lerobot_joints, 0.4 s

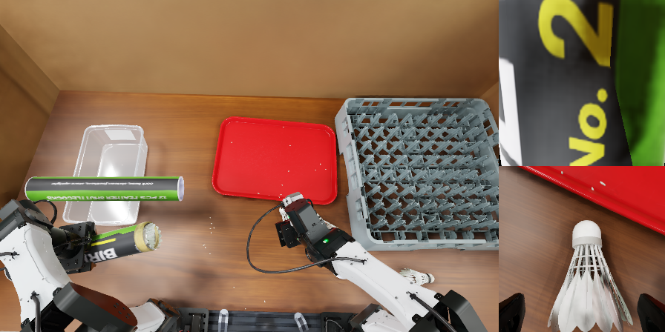R joints 36 83 40 -18 7 13, 267 -75 62, 43 18 -89, 37 -93 -1, 74. L joints 54 90 69 -72 2 -48, 162 449 134, 0 -7 -100, 98 19 -1, 68. Camera 75 54 891, 41 0 -91, 3 -100 1
{"right_j1.pos": 36.0, "right_j2.pos": 83.4, "right_j3.pos": 39.5, "right_j4.pos": -18.5, "right_j5.pos": 7.0, "right_j6.pos": 12.8, "right_grip.pos": 79, "left_j1.pos": 53.8, "left_j2.pos": 89.9, "left_j3.pos": 69.0, "left_j4.pos": -72.5, "left_j5.pos": 2.2, "left_j6.pos": -47.8, "left_grip.pos": 73}

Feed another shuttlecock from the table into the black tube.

{"right_j1.pos": 34.9, "right_j2.pos": 87.9, "right_j3.pos": 36.8, "right_j4.pos": -13.6, "right_j5.pos": 5.8, "right_j6.pos": 10.6, "right_grip.pos": 79, "left_j1.pos": 53.8, "left_j2.pos": 89.9, "left_j3.pos": 69.0, "left_j4.pos": -72.5, "left_j5.pos": 2.2, "left_j6.pos": -47.8, "left_grip.pos": 30}
